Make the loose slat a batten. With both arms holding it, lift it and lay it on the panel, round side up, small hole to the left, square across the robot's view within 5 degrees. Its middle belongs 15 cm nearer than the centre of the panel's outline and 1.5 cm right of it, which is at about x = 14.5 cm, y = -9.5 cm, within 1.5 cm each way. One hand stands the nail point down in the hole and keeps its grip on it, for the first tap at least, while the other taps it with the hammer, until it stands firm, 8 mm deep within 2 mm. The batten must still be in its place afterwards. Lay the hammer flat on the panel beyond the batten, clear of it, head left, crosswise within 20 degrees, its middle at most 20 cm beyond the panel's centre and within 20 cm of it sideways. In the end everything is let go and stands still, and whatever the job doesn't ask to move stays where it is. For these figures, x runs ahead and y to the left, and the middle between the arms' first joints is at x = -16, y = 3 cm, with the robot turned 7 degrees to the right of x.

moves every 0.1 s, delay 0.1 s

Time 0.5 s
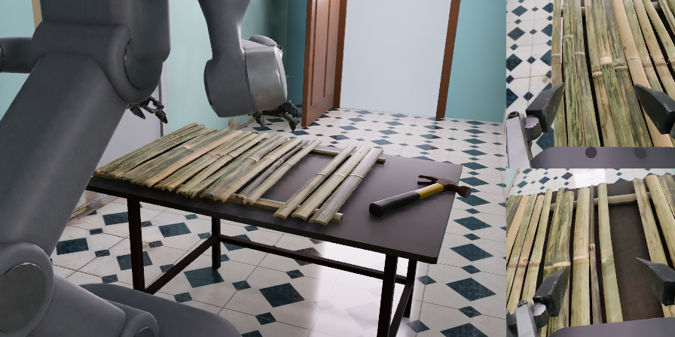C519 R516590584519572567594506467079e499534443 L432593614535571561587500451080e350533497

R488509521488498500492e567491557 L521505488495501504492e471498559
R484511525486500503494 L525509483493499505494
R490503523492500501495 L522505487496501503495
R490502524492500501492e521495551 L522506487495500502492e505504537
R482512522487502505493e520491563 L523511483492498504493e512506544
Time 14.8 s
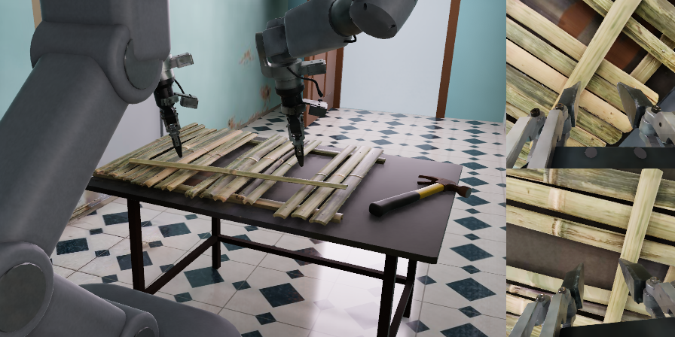C519 R533603559521597510496511401045e554504471 L452604572521598503524498403044e381471610

R536503492500493493500 L491499495499488501500
R538504491501492492500 L489499495499487501500
R535504490500493492500 L491499496499488500500
R535505489499493492505 L490500495498488501500
R536504491500492492505 L489499496499487501500
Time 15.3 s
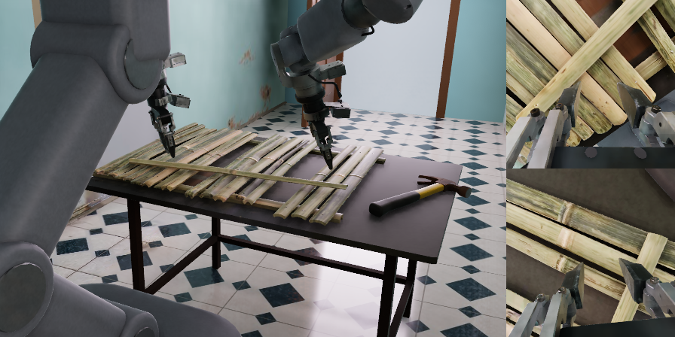C519 R550604557531594517512513402046e557498466 L446604571517598506546497411044e375475609

R536504490500493492500 L491499496499488501500
R535504489500493492500 L490500494498488501500
R537505490500492492500 L490499497499487501500e484512495
R535505489499493493500 L490499496499488501500e484511494
R535504489499493492500e500494487 L491499495499488500500
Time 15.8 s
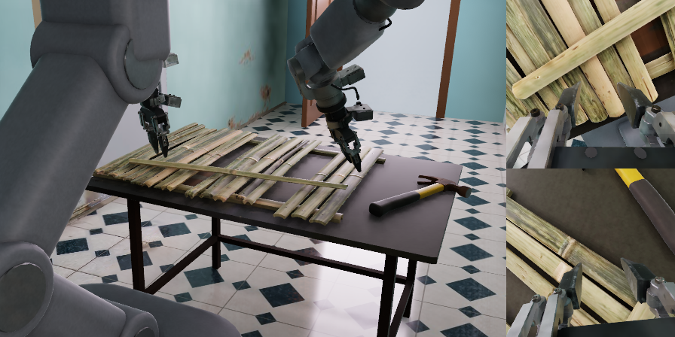C519 R566605556540588524528513405049e559492462 L441604570513599508565498424044e369479607

R537504490500492492500e499494487 L490499496499487501500
R535504489500493493500 L489500496499488501500
R538503489500493492500 L491499496499488501500
R538503491500492492500 L488500495499487501500
R535505488500493492500 L491499496499489500500
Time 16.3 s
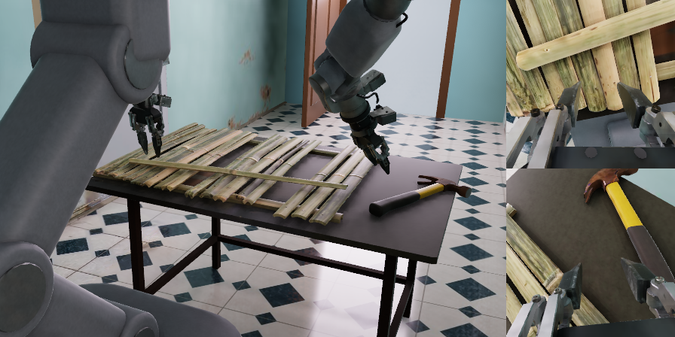C519 R583606554547582533544511411049e559489457 L435604569509599510581499441044e364482605

R536504488500493492500 L489500496499488501500
R537505488500492492500 L490499497499486501500
R536504488499493492500 L491499496499488501500e486510492
R536504488499494492505 L492499496499488500500e483510491
R537504490500492492505 L492500496498487499500
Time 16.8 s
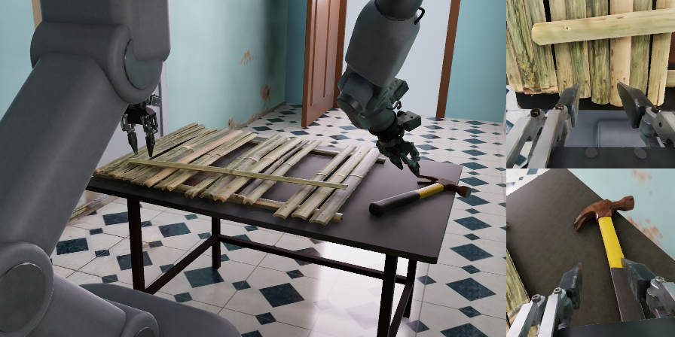C519 R598606552552575541556506418049e560486455 L430604568505599511591500458044e359485603

R536504488500493493500 L492500496498488499500
R523503488499498496500 L494500496499486497500
R509502493e498503496 L494500494498483496500
R502501497e498503497 L492500493497482496500
R501501497 L494499495498482496500
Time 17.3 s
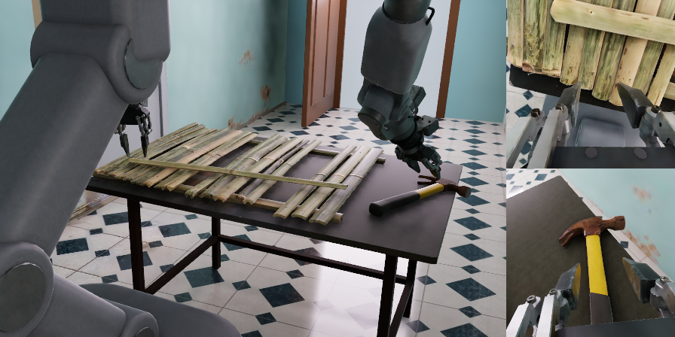C519 R609607550554570547564502423054e560486455 L426604566507599509599495487044e349488597

R502500497 L493499494498482496500
R502500497 L493500494498482496500e474510481
R502500498 L493500494498482496500e473511478
R502500498 L494500494498481495500
L494499494498482495500
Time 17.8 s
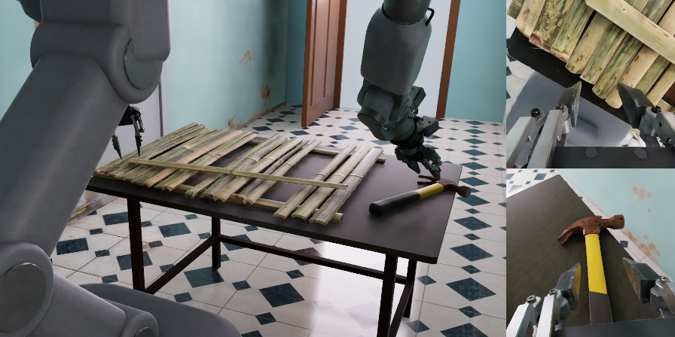C519 R609608550554570546564502423054e559487454 L422604564511599509597488520044e338491589

L492500494498482496500
L493500494498482496500e477508476
L493500495498482496500e476509472
L493499495498481496500
L493499495498481496500
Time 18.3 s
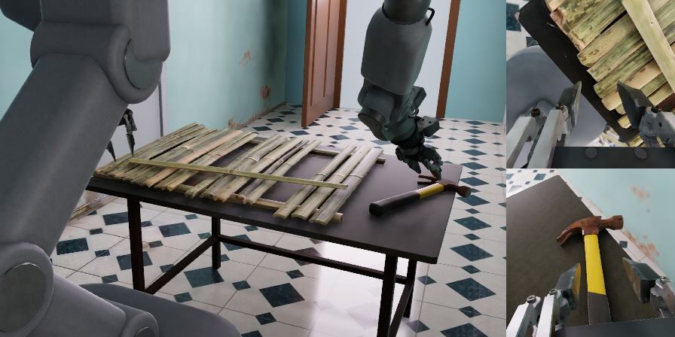C519 R609608550554570546564502423054e559487454 L419604562515598511584482552044e327495577

L493500495498482496500
L492500495498481495500
L491500494498481496500
L490500495498481496500
L494500496498488497500
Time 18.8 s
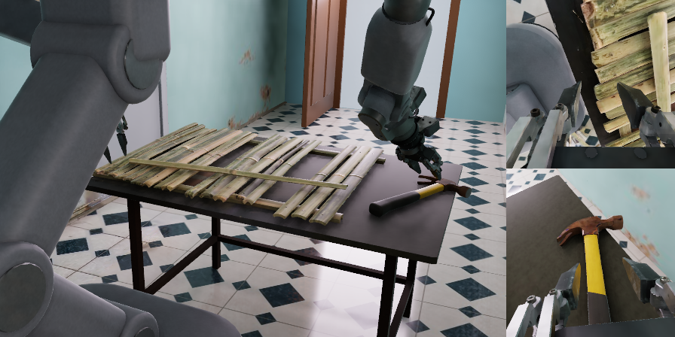C519 R609608550554570546564502423054e559487454 L416604561518597513564478574044e316501556

L493500498499489498500e492506460
L495499498499486497500e494509449
L494500495498488498500
L493500498499488498500
L494499499499485497500e500504451
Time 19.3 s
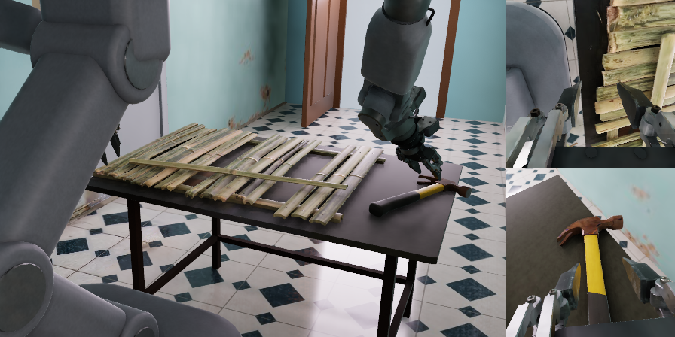C519 R609608550554570546564502423054e559487454 L413604559520597515542478588044e312505532

L494500497499489498500
L496500499500495499500
L499499501e500500491
Le501501493
hold
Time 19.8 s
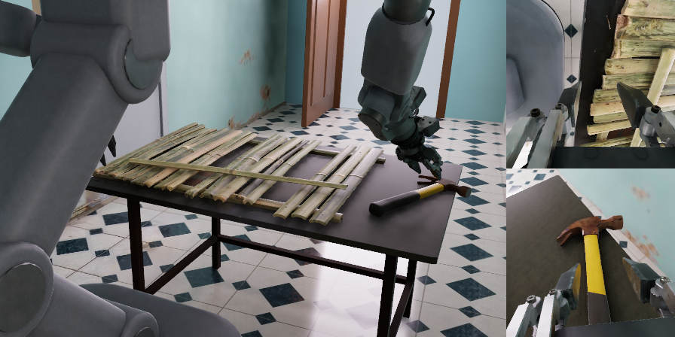C519 R609608550554570546564502423054e559487454 L411604558520596517530478593044e312506519

hold
hold
L494507502503494498516
L488514503507488497516
L482520498506485498512e512497433
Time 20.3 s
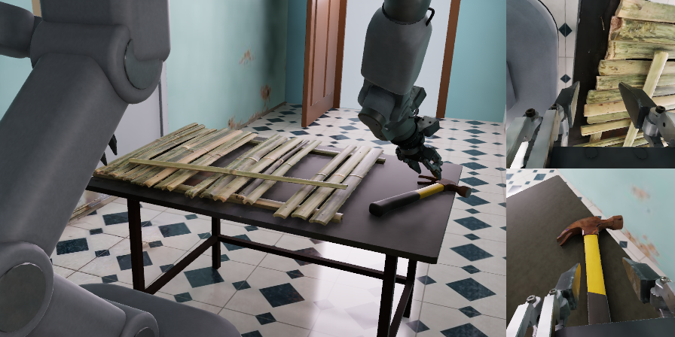C519 R609608550554570546564502423054e559487454 L411605560522595523524472593053e313506514

L482520497506485497500e520498426
L480519499507484497500
L478520499506484498500
L481521498506485498500e534497442
L481521499507485498500e540499443
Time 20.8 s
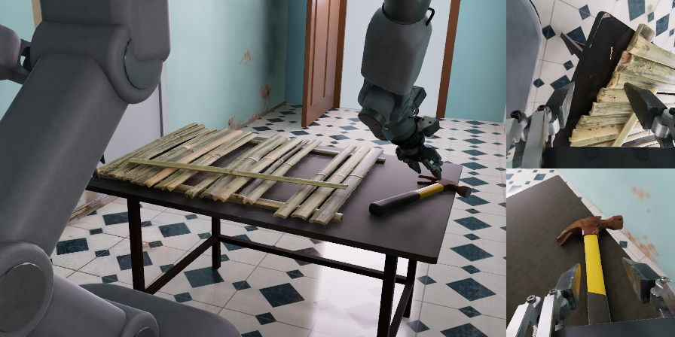C519 R609608550554570546564502423054e559487454 L404613562520589541497458591060e322505486

L486522500503489499500
L492520503500495500500
L498514509
L499511506501499500500e512508496
L500509505e511506495
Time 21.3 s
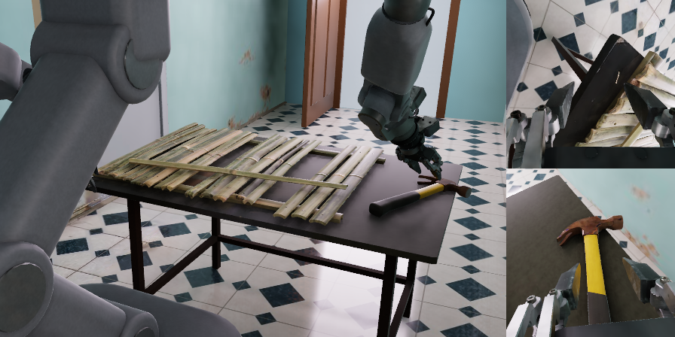C519 R609608550554570546564502423054e559487454 L400621563516587548485454588060e332507474

L500508503
L500507504
L500505502
L500505501
L501505501
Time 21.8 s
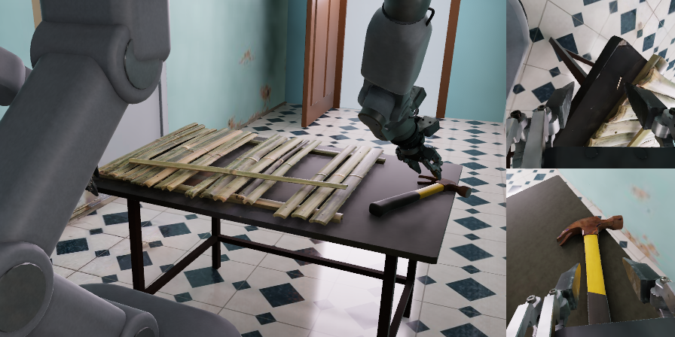C519 R609608550554570546564502423054e559487454 L400625565516586548485454587060e336510473

L501505501
L501504500
L500503499
hold
hold
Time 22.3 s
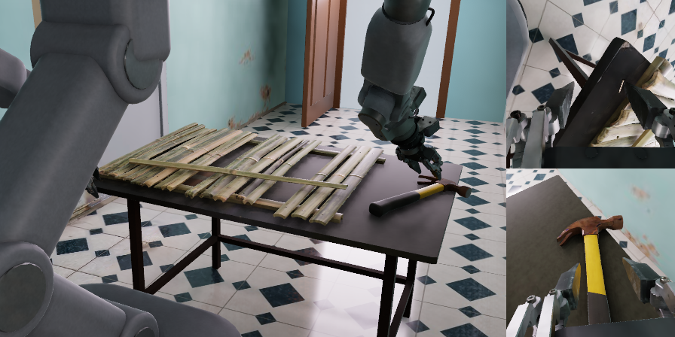C519 R609608550554570546564502423054e559487455 L400626566515586549485454587060e336511474

hold
R504509507 L501501497
R508517514 L501502495
R509521519500501500496 L500502493
R511520519 L499502492
R510518516500501500493 L499502491
R510516512500501500495 L499501490
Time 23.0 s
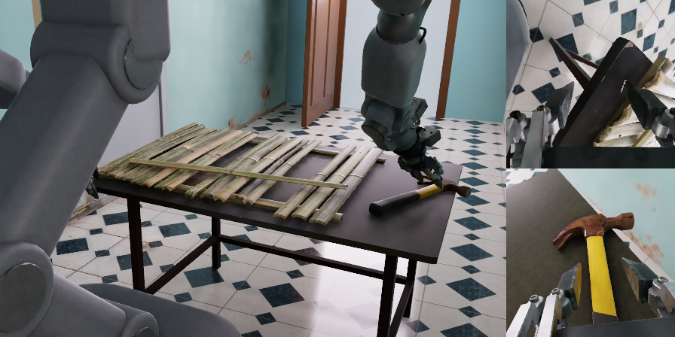C519 R614616556555570545563501422051e557496461 L400626564516586549485453587061e336510473

R508513509500500500494 L499501490
R506511507 L499502491
R503507504 L500502494
R500503503 L500502495
R499501502500500500460 L500501497
